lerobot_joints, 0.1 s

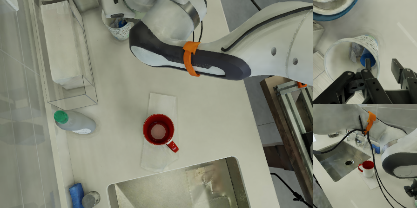R joints -30 33 -19 -92 14 138 -95, 522 -543 112, 17 -19 -97, -64 73 -25, 34. Camera 554 -162 889, -5 -17 -99, -96 28 0
{"j1.pos": -30.2, "j2.pos": 33.4, "j3.pos": -18.8, "j4.pos": -92.3, "j5.pos": 14.5, "j6.pos": 138.1, "j7.pos": -94.9, "grip.pos": 40}

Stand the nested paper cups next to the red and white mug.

{"j1.pos": -30.5, "j2.pos": 34.2, "j3.pos": -18.4, "j4.pos": -92.4, "j5.pos": 14.9, "j6.pos": 140.5, "j7.pos": -95.2, "grip.pos": 9}
